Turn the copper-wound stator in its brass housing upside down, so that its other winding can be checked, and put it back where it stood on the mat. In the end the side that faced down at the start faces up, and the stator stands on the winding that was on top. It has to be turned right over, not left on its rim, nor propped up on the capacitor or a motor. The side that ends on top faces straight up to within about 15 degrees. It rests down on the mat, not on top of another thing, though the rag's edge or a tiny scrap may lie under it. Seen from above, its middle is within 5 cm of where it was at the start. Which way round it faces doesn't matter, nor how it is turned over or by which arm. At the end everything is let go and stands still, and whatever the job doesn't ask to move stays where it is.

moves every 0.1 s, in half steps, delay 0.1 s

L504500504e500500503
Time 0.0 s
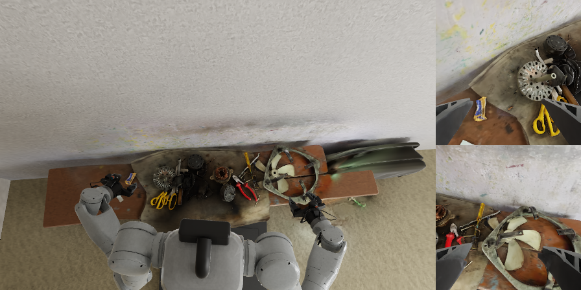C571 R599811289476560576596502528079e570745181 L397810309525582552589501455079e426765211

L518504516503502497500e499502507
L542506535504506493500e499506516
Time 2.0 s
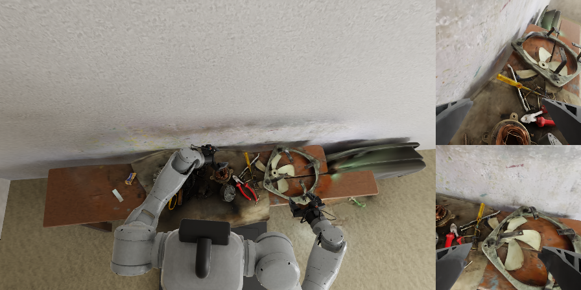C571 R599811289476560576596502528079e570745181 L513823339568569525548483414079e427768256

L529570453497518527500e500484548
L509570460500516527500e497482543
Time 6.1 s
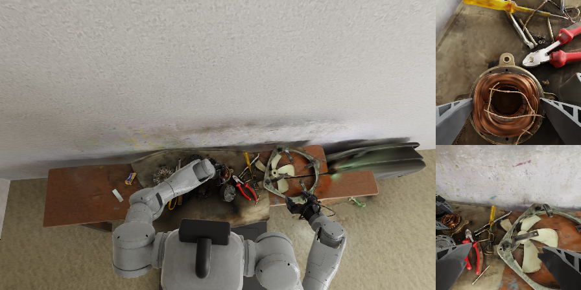C571 R593811291467561572594520527079e572746183 L510862328540590514533499406074e433762274

R467498519491500522500 L494496513
R467498519493500523500 L493494520
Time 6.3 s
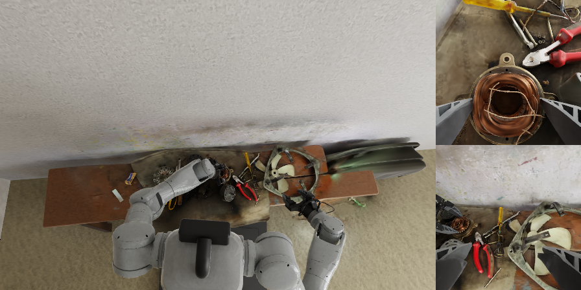C571 R589811293462561570592529526079e574747186 L510862328540591513533499406074e433762274

R466498520493500523500 L493482523
R466500520491500522500 L495470520
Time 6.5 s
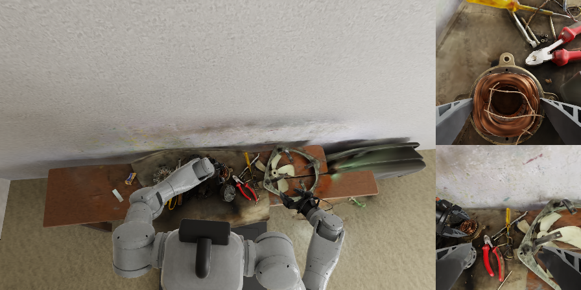C571 R586811295457559568589538524079e575748187 L509862329539591513533499406074e432761275

R466500520490500523500 L506450514500498497490
R466500520491502525500 L515434511497498495490
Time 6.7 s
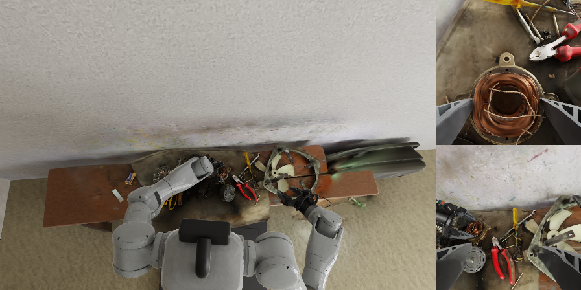C571 R582811296452558566586546523079e576750190 L507860329538592513533499406074e431761275

R466500520493502523500 L515424513485492487490
R464502519493502523500 L514420518475486483490
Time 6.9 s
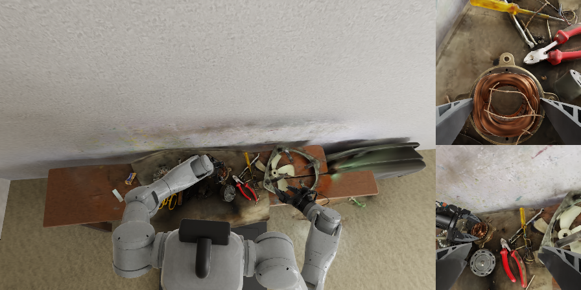C571 R579811298447556564582554520079e576751192 L507855328539592509534494406074e428760276

R464502519493502523500 L511424521471482482490
R464504519493502523500 L512426519471480479490
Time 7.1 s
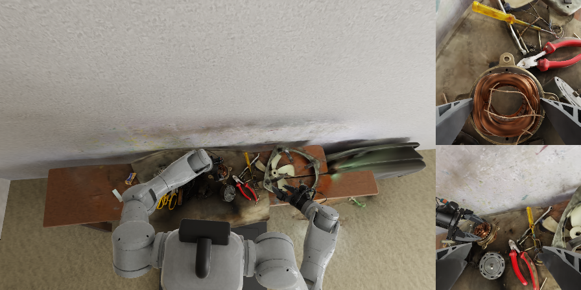C571 R575811300443553563577561518079e576753194 L508848328543590500538482409074e427758277

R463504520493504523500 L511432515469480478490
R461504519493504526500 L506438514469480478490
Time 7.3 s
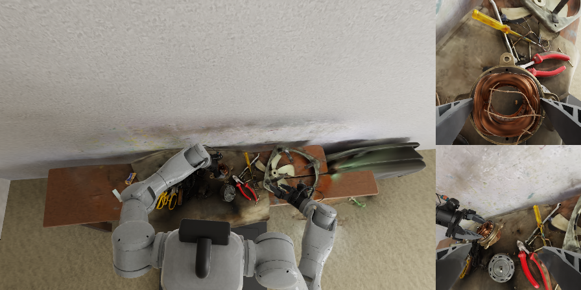C571 R571812302440550562572568515079e575755197 L509842328550586493542468415068e426757279

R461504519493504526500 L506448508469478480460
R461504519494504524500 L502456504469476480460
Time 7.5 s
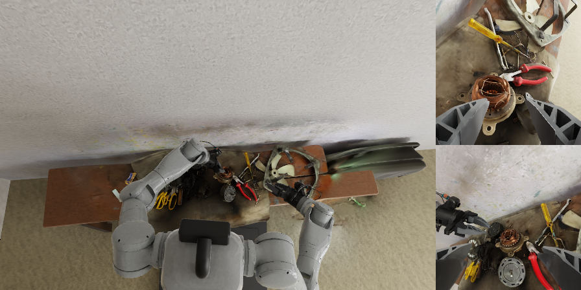C571 R568812303436546562566575512079e574757199 L510836328557581486545455423035e426757279

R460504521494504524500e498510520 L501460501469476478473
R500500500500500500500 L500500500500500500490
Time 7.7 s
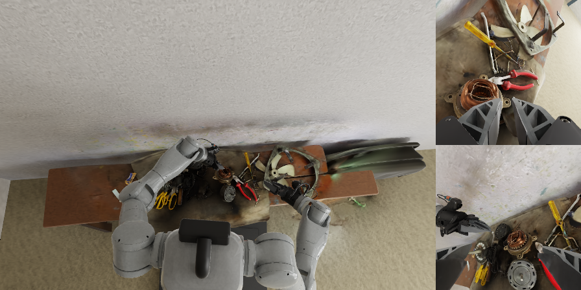C571 R564812305433542562559580509079e574758201 L511831327564575482547443432005e425757279

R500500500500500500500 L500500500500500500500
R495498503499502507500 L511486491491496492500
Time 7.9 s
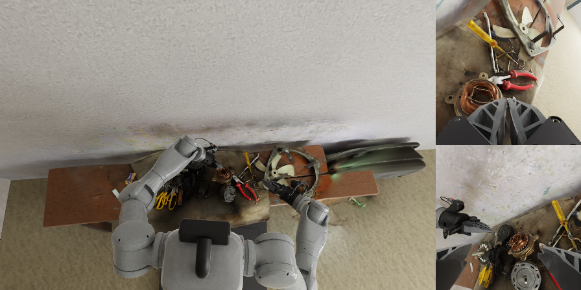C571 R563812306433541562558581509079e574758201 L511832327564575482547443433000e425757279

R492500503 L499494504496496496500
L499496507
